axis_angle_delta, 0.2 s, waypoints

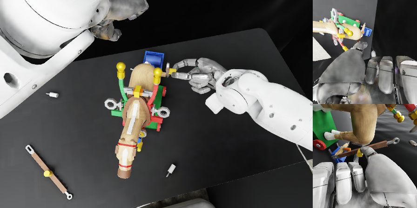R 551 -79 167, 20 95 -25, -71 31 64, 16, tips -38 -88 191, -36 -111 192, -18 -80 94, 2 -81 88, 23 -81 82. L 572 40 386, 41 12 -90, 63 -75 19, 32, tips -41 80 195, -40 119 196, -17 77 97, 3 78 91, 24 78 85. Camera 265 36 727, 33 -7 -94, -21 -98 0

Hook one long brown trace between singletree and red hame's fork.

right position: 0.2 0.4 0.0; gripper: 0.0; thumb: 0.0 0.0 0.0; little: 0.0 0.0 0.0
left position: 0.0 0.0 0.0; gripper: 3.3; thumb: 0.0 0.0 0.0; index: 0.0 0.0 0.0; little: 0.0 0.0 0.0
